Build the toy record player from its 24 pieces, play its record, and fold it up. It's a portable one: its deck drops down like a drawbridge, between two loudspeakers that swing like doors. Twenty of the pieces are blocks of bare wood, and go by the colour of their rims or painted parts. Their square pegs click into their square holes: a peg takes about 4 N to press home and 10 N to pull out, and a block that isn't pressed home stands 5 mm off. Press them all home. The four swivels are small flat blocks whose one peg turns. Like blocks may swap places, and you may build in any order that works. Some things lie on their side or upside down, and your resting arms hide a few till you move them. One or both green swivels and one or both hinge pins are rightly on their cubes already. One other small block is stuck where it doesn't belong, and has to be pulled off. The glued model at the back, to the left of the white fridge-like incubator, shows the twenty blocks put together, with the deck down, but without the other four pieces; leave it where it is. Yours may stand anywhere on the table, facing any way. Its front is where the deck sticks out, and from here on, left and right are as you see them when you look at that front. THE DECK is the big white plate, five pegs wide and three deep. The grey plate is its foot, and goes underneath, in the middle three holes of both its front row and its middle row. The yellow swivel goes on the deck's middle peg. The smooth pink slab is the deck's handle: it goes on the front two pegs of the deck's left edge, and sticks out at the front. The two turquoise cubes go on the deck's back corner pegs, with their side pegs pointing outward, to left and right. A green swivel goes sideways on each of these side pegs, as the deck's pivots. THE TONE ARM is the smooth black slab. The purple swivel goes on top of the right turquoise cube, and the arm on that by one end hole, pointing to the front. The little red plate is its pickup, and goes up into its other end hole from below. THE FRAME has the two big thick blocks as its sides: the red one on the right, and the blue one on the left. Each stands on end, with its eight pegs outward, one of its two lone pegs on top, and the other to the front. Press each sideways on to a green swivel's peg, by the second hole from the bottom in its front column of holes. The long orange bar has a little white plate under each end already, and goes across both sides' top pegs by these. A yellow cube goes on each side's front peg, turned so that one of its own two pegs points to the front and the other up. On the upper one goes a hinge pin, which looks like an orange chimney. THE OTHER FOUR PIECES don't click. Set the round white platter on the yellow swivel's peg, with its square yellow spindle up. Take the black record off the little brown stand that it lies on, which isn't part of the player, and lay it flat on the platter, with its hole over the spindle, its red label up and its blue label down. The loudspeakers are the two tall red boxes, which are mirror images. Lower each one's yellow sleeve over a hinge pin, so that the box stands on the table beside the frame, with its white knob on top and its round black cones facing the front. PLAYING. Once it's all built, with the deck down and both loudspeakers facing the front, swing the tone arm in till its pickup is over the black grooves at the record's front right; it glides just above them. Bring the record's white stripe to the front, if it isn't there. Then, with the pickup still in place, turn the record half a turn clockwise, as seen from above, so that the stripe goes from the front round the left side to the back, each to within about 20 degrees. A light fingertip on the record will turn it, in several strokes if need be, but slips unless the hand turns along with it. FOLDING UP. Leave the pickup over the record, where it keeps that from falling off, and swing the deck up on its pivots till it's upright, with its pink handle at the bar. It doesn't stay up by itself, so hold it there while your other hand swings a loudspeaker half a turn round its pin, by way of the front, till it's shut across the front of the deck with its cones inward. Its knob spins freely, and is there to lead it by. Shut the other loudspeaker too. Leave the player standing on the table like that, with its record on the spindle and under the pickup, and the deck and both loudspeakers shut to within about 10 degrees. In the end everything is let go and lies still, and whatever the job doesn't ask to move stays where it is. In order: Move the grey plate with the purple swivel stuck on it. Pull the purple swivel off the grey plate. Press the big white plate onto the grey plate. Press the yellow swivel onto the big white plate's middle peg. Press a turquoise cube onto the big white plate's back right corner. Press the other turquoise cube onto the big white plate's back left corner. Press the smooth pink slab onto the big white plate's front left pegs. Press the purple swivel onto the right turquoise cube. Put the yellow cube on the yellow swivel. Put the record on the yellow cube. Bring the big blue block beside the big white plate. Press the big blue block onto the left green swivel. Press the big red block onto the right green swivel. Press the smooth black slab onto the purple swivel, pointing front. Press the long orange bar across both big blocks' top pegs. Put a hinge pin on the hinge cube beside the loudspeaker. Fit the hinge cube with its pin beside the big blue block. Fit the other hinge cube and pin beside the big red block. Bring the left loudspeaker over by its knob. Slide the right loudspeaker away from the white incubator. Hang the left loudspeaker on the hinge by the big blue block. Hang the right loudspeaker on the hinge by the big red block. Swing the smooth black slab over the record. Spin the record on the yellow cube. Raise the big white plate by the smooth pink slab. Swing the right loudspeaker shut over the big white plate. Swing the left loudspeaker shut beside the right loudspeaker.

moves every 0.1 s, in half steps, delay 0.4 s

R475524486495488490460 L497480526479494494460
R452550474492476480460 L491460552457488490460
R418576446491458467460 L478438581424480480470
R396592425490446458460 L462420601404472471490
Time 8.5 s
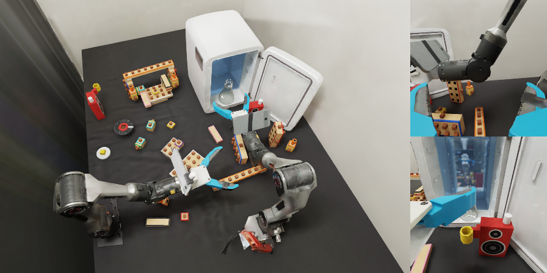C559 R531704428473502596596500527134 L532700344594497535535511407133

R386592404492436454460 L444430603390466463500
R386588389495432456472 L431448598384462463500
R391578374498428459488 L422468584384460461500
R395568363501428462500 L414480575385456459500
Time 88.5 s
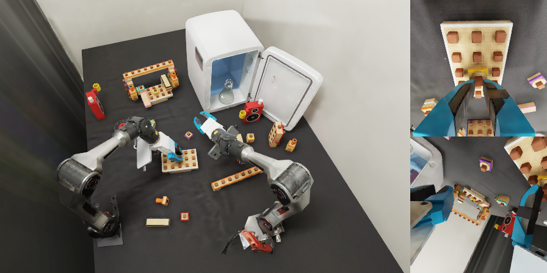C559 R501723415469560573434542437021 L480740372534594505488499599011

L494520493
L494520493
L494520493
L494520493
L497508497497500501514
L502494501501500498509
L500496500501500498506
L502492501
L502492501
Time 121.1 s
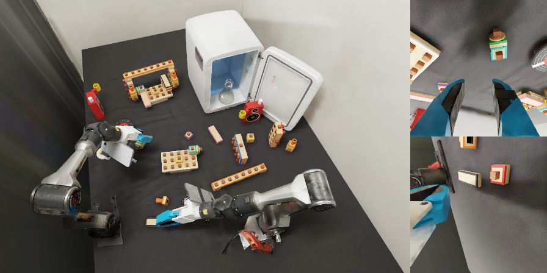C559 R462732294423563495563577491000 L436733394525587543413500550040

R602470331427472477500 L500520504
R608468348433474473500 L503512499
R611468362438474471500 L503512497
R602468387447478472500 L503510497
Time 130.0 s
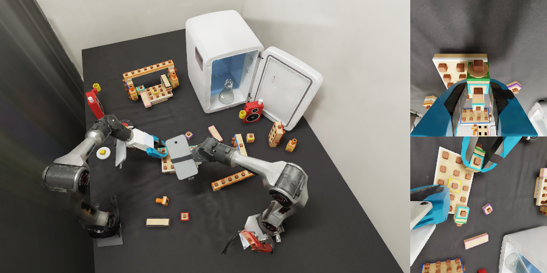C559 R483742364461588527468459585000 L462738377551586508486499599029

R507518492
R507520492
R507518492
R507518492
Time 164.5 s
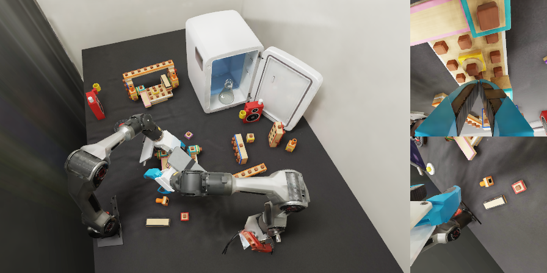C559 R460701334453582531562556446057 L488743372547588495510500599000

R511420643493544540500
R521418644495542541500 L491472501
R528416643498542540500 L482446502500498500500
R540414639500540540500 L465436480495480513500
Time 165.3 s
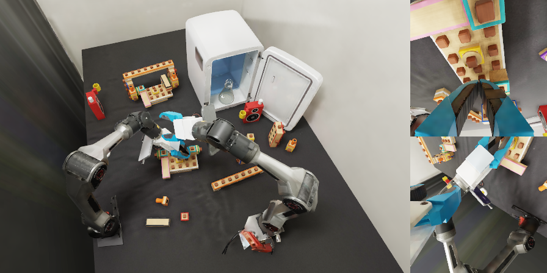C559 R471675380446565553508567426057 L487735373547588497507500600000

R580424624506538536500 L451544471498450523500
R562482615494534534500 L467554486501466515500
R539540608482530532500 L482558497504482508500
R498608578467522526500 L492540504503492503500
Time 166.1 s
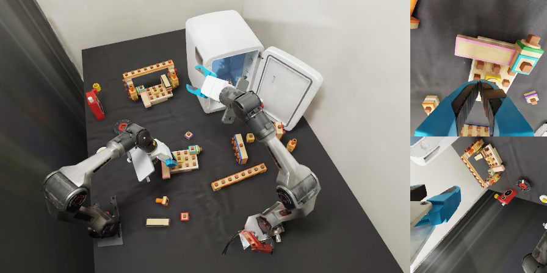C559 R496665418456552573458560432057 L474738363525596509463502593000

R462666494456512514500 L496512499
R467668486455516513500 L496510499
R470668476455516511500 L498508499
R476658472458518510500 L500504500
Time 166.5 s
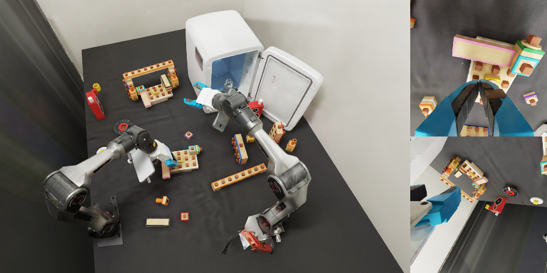C559 R491694418457568559453539421057 L475738363526596510463501593000

R481646470460518509500
R483624470465516508500
R485606471469514508500
R486582480478512507500
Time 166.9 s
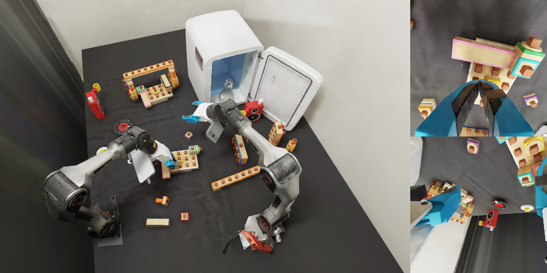C559 R490721414460580544446518418057 L474739363525596510463500593000

R485566490487510506500
R485540499493508506500
R486522503496506505500
R486510503498504506500
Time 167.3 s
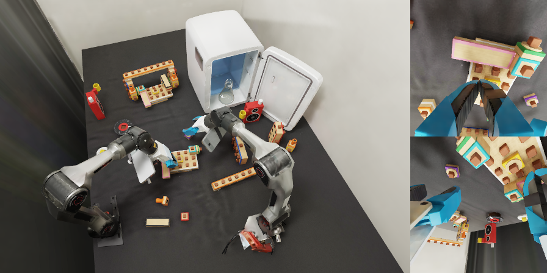C559 R490739408462587533440504420057 L474739363525596510463500593000

R486508503498504506500
R486506503498504506500
R486508503498504506500
R488506504
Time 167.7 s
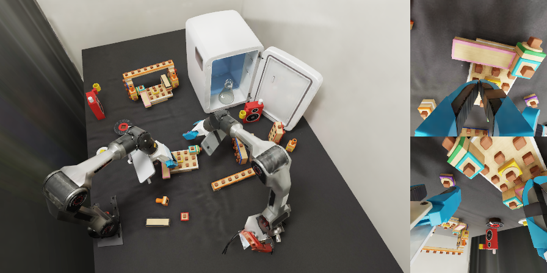C559 R490743408462587531439502421057 L474739363525596510463500593000

R492504504
R496500500
hold
hold
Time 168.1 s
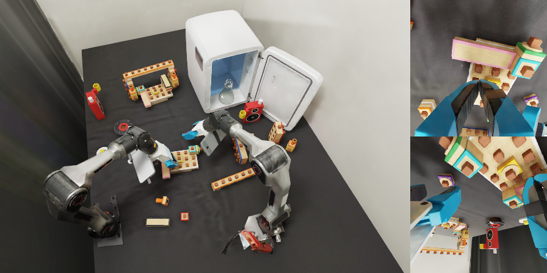C559 R488744408461587531438500422057 L474739363525596510463500593000

hold
hold
R499512504
R496524505
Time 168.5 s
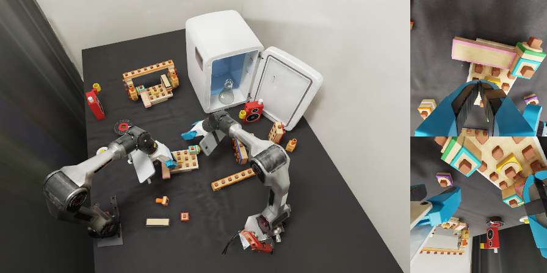C559 R488744408461587531437500422057 L474739363525596510463500593000

R493534506
R494540504
R495538502
R496532500
R496526500
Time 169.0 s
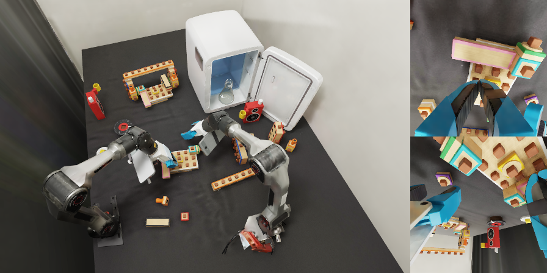C559 R487746409460586532437500423057 L474739363525596510463500593000

R496522499
R499516497
R501512496
R501508496
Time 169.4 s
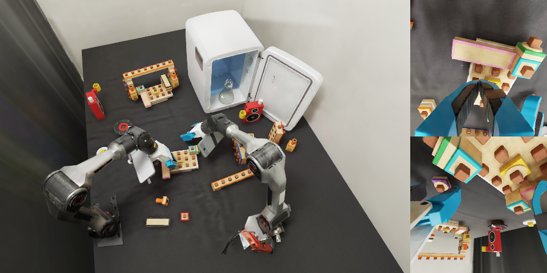C559 R486751410461586532436499423057 L474739363525596510463500593000

R501506496
R501506496
R501506496
R503506497
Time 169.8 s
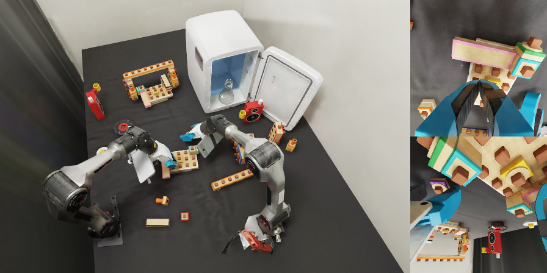C559 R485752410460586532436499423057 L474739363525596510463500593000

R503504497
R503504499
R501502498
R500500500500500500460
R500500500500500500460
R500500500500500500460
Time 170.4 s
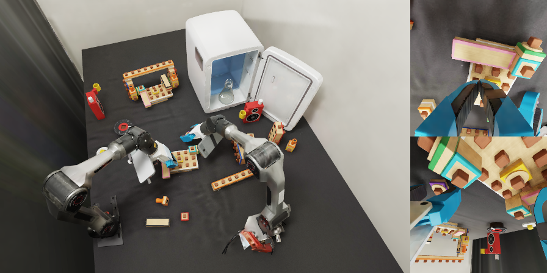C559 R486753410461586531437500422057 L474739363525596510463500593000

R500500500500500500471
R500500500500500500471
R500500500500500500471
hold
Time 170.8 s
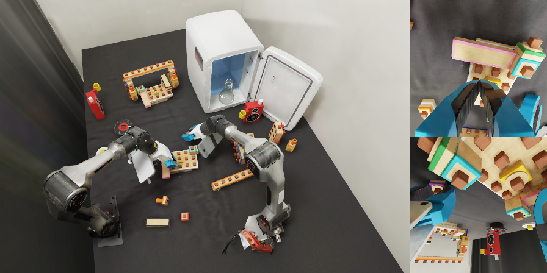C559 R486753410461587531437500422030 L474739363525596510463500593000

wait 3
R500468500
R501438498
R496402477498508499490
R490370458497518501490
R494372430494536500490
R503386412490550498490
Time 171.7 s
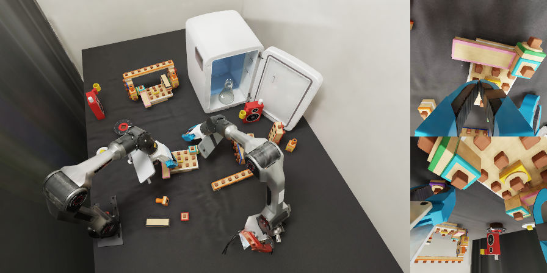C559 R486752409461587530438499422030 L474739363525596510463500593000

R525416411491566497490
R543436420495574496490
R554456441503574499490
R557468457509572499490
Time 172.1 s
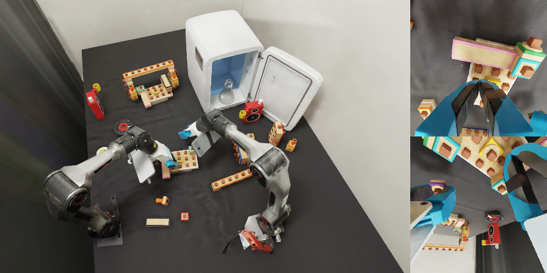C559 R483734399466588532427497431030 L474739363525596510463500593000

R550496474513560500490
R546522485513548500490
R534536496511530500490
R521536506508516501490
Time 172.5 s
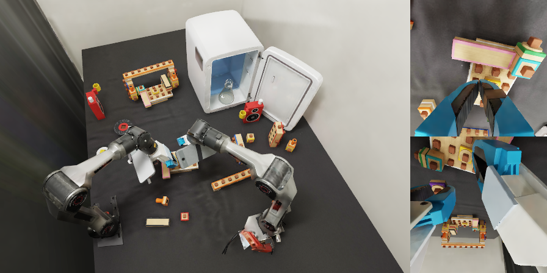C559 R487727386481589541407497463030 L474739363525596510463500593000

R507516511506508502490
R502502511506504502490
R503494510
R505494510
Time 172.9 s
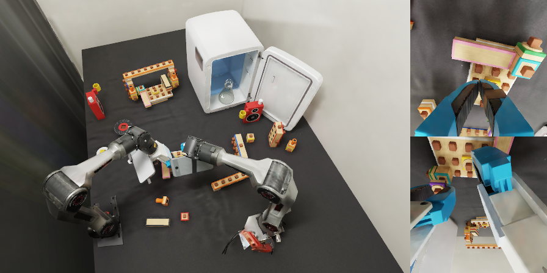C559 R493734382491588547402499482030 L474739363525596510463500593000

R505494508
R505494508
R506494507
R505496504
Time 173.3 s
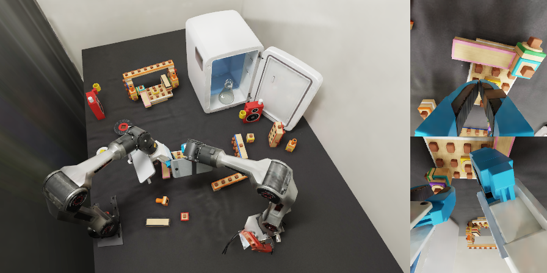C559 R492734382490587548401499483030 L474739363525596510463500593000

R504498501
hold
hold
L500514500
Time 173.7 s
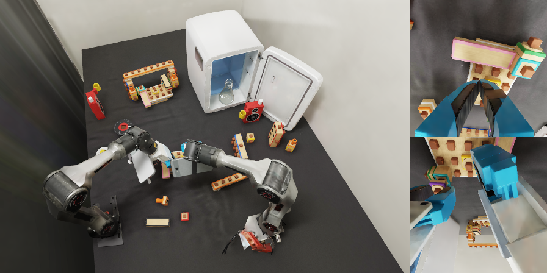C559 R493734384491587549401499483029 L474739363525596510463500593000

L500528500
L500534500
L499536497
L495532492497502503500
L490532488496504505500
L492522488497504503500
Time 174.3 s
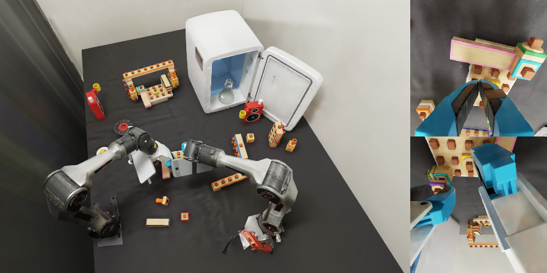C559 R493734384491587549401499483029 L474742364524596510462500593000

L493520489
L493520489
L493518489
L493518489
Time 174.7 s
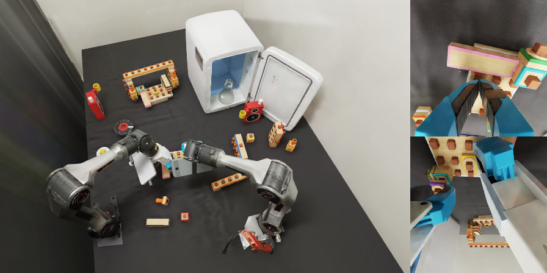C559 R493734384491587549401499483029 L474744364524597510463500593000

L493520489
L493518489
L493518489
L493518489
L493518489
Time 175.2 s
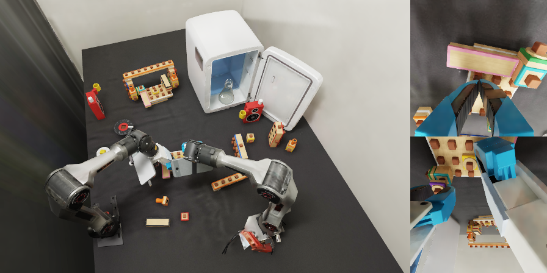C559 R493734384491587549401500483029 L474744363524597510464499593000

L493518489
L493518489
L493518489
R501502498498500499490 L493518489
R503502497496500499490 L493518489
R503504499 L493518489
R500506500 L493518489
R496508500 L493518489
R496508500 L493518489
R496510500 L493518489
R496512500 L493518489
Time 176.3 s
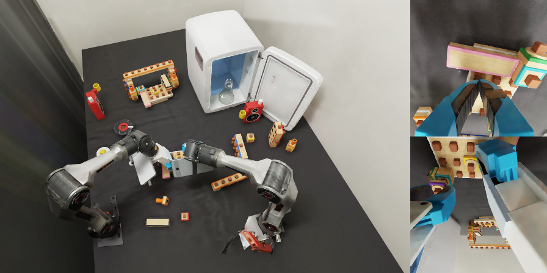C559 R494734383492587548401500484029 L474744363524597510464499593000

R495514502 L493518489
R493514502 L493518489
R493512502 L493518489
R493512502 L493518489
R493512502 L493518489
R493512502 L493518489
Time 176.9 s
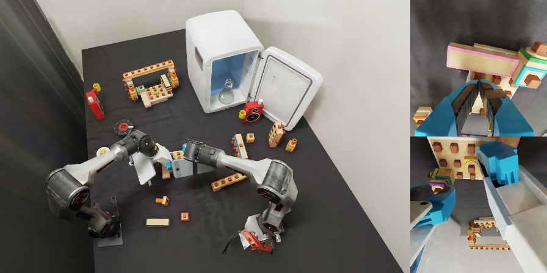C559 R494734383492587548401500483029 L474744363524597510464499593000

R493512502 L493518489
R495512502 L493518489
R496512500 L493518489
R498512499 L493518489
R503510499 L493518489
R503508497 L493518489
R503498497 L493518489495500502500
R503498497 L493518489495500502500
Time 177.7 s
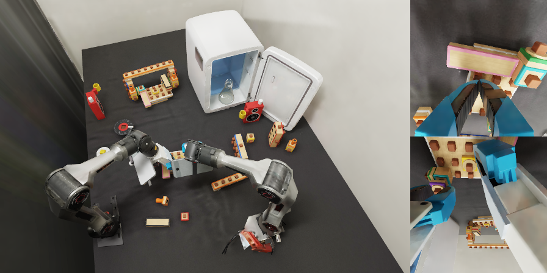C559 R493735384491587549402499482029 L474744364524596510464499593000

R503498497 L493518489495500502500
L493518489
L493518489495500502500
L493518489495500502500
R500504500 L493518489495500502500
R500508500 L493518489495500502500
R504518495496502499490 L493518489495500502500
R510526491493504495490 L493518489495500502500
R516532487491504495490 L493518489495500502500
R517538483490504492490 L493518489495500502500
R520542480490504492490 L493518489495500502500
R524548475489504489490 L493518489495498502500
R524544475489504489490 L493518489495498502500
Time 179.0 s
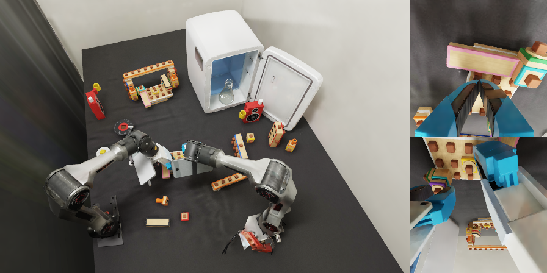C559 R493736384491587548401499483029 L474744363524596510464499593000

R524544477489504489490 L493518489495498502500
R525542479489504489490 L493518489495500502500
R525540479491504490490 L493518489495500502500
R524540477491504490490 L493518489495500502500
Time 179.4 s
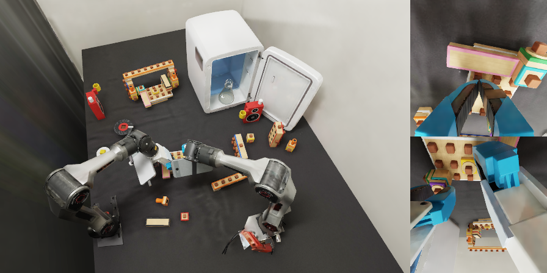C559 R493737383491588547401499484029 L474744363524596510464499593000

R524540477489504489490 L493518489495498502500
R515522489494502493490 L493518489495498502500
R506504500501500498490 L493518489495500502500
R507506498 L493518489495500502500
R508508496 L493518489494500504500
R507508498 L493518489495498502500
R507508498 L493518489495500502500
R507508498 L493518489495500502500
R507508498 L493518489495500502500
R507508498 L493518489495498502500
R507508498 L493518489495498502500
R507508498 L493518489495500502500
R507506498 L493518489495500502500
R507506498 L493518489494500504500
R507508498 L493518489495498502500
R507508498 L493518489495498502500
R502496505503500499527 L496504494497500501500
R498486512504498501527 L500488500500500500500
R498486512504498501522 L499490497
R497484514506500502505 L499492497
R499484515 L499494497
R497482514 L498494499
R489470519509498505500 L500492500
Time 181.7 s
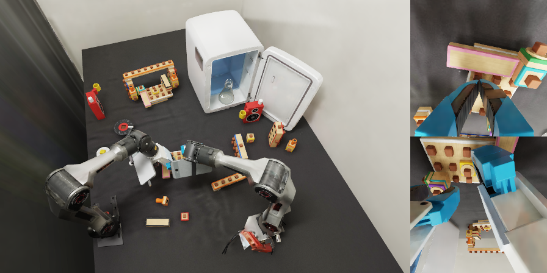C559 R493738382491588546401499484054 L474744364524596510464499593000

R480460525510496508500 L500492500
R478460524510496508500 L500492500
R483464522508496507500 L501492503
R490472515507498505500 L501494503
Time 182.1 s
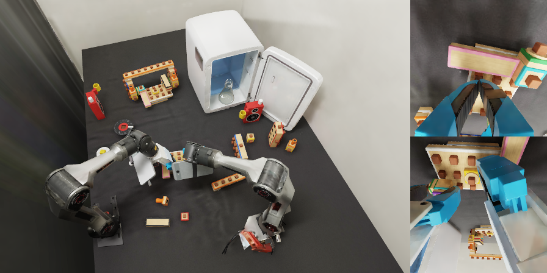C559 R495742381495589544401502485055 L474744363524597510464499593000

R494482511505498504500 L501494503
R494490504 L501496503
R496496500
hold
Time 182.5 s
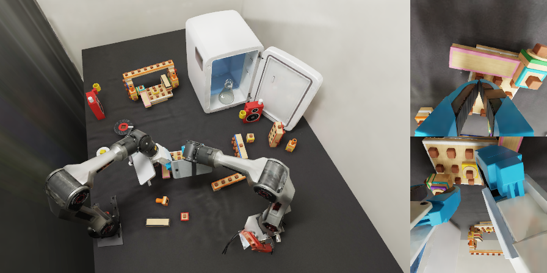C559 R494738383493588547401500485055 L474744363524597509464500593000

hold
hold
hold
R502472490 L491466501500498500500
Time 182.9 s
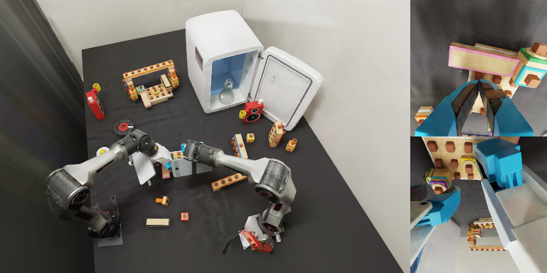C559 R493737384492587548401499484055 L474743363524597510464500593000

R503440482500498500500 L483434500
R515420527514490497500 L442426530501478498500
R529418571528484493500 L402438555499462497500
R536438614542470484500 L366466574501446498500
R542450644553462479500 L353482580501442496500
R538472634554450471500 L344494570501440496500
R528484615551442466500 L340504558501438496500
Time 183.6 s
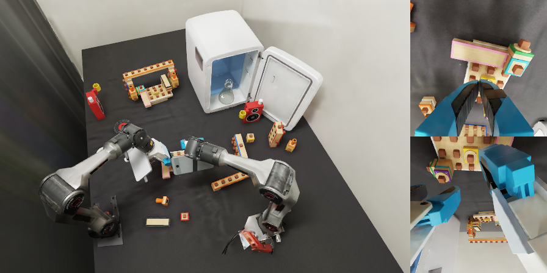C559 R495724390489582556402501478055 L465732369524596514453499588000

R513500575542440467500 L338510540501440496500
R503512544533442470500 L336514533502438494500
R494520515520452475500 L336516522504438495500
R492522499513460481500 L335518513504438495500
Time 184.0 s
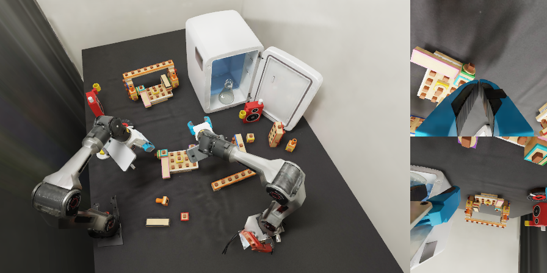C559 R502720412482566573413524457055 L438729381518596523426498567000

R493516495506476489500 L344522499506442496500
R497508497504488495500 L352526492506444496500
L377536486506454496500
L396542487503460497500
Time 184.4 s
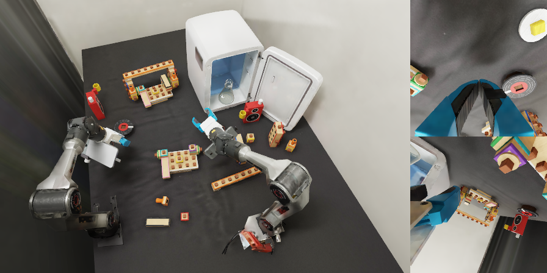C559 R502722416472561574430540441055 L414731384511595529409498541000

R503504499 L436550495503474497500
R503506497 L463556503501486496500
R503504497 L486546503501494496500
R503502499 L495532502
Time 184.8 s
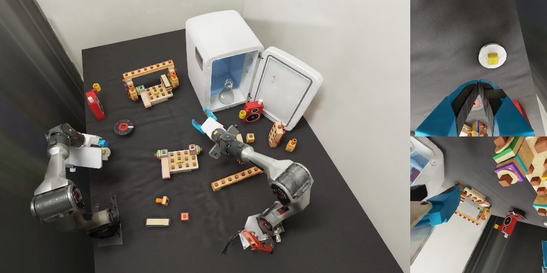C559 R501722416469560574436544437055 L391735382503594534401499513000

L500518500
L500514500
L501514498
L501514498
